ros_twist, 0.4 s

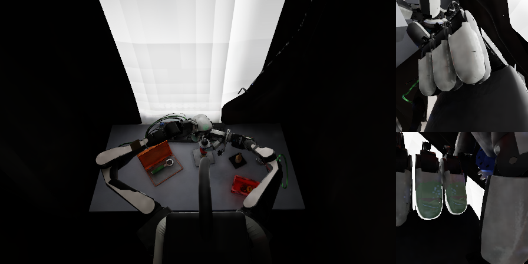R 415 -7 129, -65 73 20, -75 -66 0, 21, tips 37 94 75, 40 49 83, 18 74 8, 34 71 -5, 48 69 -18. L 408 8 253, -26 -30 -92, 67 -74 5, 38, tips 29 -101 90, 32 -40 97, 16 -73 20, 28 -76 2, 48 -71 -4. Camera -169 15 1170, 55 1 -83, 2 -100 0

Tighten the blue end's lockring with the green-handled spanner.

right_twist: {linear: {x: 0.000, y: 0.000, z: 0.000}, angular: {x: 0.00, y: 0.00, z: 0.00}}
right_gripper: {position: 0.009}
right_thumb: {thumb_x: 0.000, thumb_y: 0.000, thumb_z: 0.000}
right_index: {index_x: 0.000, index_y: 0.000, index_z: 0.000}
right_middle: {middle_x: 0.000, middle_y: 0.000, middle_z: 0.000}
right_ring: {ring_x: 0.000, ring_y: 0.000, ring_z: 0.000}
right_little: {little_x: 0.000, little_y: 0.000, little_z: 0.000}
left_twist: {linear: {x: -0.015, y: 0.124, z: -0.050}, angular: {x: -0.27, y: 0.10, z: 0.22}}
left_gripper: {position: 0.044}
left_thumb: {thumb_x: 0.000, thumb_y: 0.000, thumb_z: 0.000}
left_index: {index_x: 0.000, index_y: 0.000, index_z: 0.000}
left_middle: {middle_x: 0.000, middle_y: 0.000, middle_z: 0.000}
left_ring: {ring_x: 0.000, ring_y: 0.000, ring_z: 0.000}
left_little: {little_x: 0.000, little_y: 0.000, little_z: 0.000}
